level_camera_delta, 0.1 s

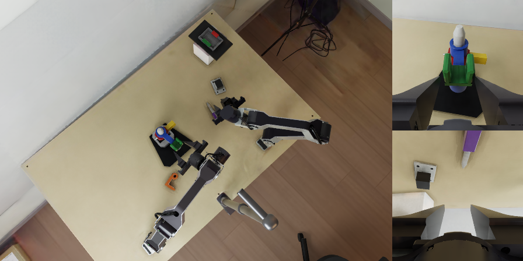R 103 1364 383, -47 67 57, -77 0 -64, 39. L -64 1326 180, -67 50 55, 63 -1 78, 55. Camera 1495, 0 98 19, 100 0 0

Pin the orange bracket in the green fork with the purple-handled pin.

R500536480502505500505 L505506477496500495496
